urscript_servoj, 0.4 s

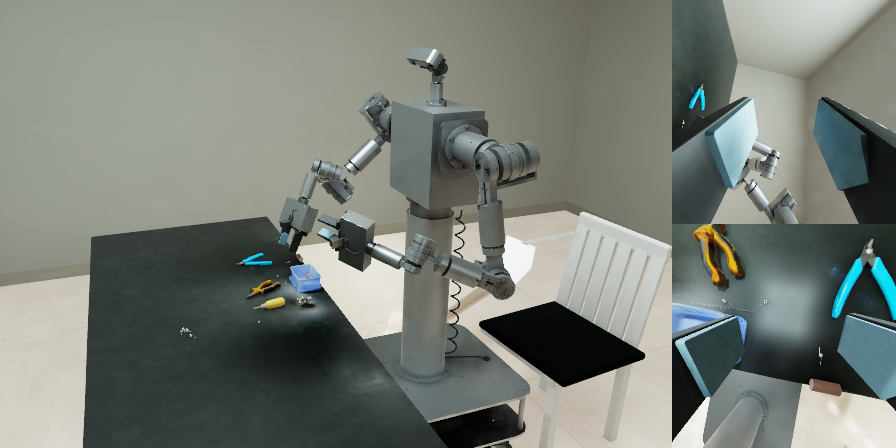R joints 139 -91 25 90 25 -95 -121, 448 -156 89, 41 12 -91, 19 -98 -5, 73. L joints -83 -84 108 -122 -81 33 -37, 430 174 267, 59 -78 21, 7 31 95, 43. Camera 943 1679 854, -32 -88 -34, -94 34 0
servoj([2.4288, -1.5863, 0.4404, 1.5770, 0.4414, -1.6618, -2.1129]) # right
rq_move(27) # right
servoj([-1.4494, -1.4607, 1.8775, -2.1245, -1.4211, 0.5806, -0.6457]) # left
rq_move(122) # left

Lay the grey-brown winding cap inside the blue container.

servoj([2.2334, -1.5177, 0.4683, 1.7009, 0.3161, -1.7884, -2.0143]) # right
rq_move(28) # right
rq_move(123) # left
